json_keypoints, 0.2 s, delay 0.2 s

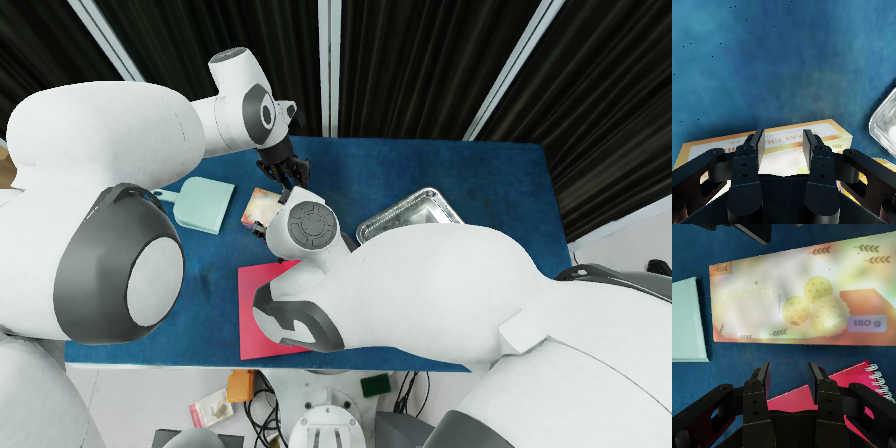R 451 143 74, 23 29 -93, -23 -91 -35, 36. L 597 123 72, -25 -30 -92, -21 -91 36, 36. Camera 192 13 832, 38 0 -92, 8 -100 3
{"right": {"points": [423.5, 107.8, 185.7, 457.4, 168.3, 83.9, 444.5, 117.8, 64.7]}, "left": {"points": [626.3, 159.6, 182.0, 590.6, 97.8, 81.5, 602.6, 148.4, 61.6]}}

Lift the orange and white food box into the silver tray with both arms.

{"right": {"points": [453.8, 110.2, 156.2, 488.3, 171.9, 55.3, 475.6, 121.4, 35.4]}, "left": {"points": [609.1, 166.7, 151.2, 574.5, 104.4, 50.7, 587.3, 155.0, 30.5]}}
